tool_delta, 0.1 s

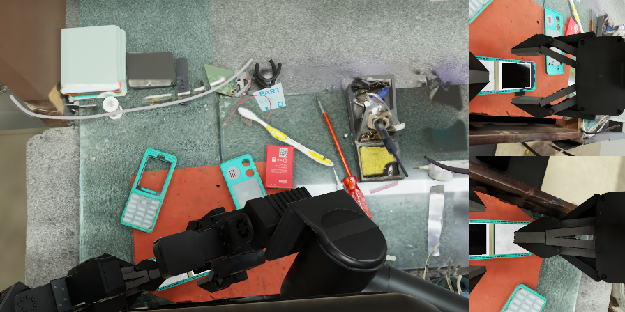R -49 860 48, -47 87 -16, -32 0 95, 58. L -110 859 27, 73 64 24, 31 0 -95, 0. Camera 898, 0 97 23, 100 0 0

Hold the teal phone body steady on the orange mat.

R495500505500500500494 L496499507500500500500
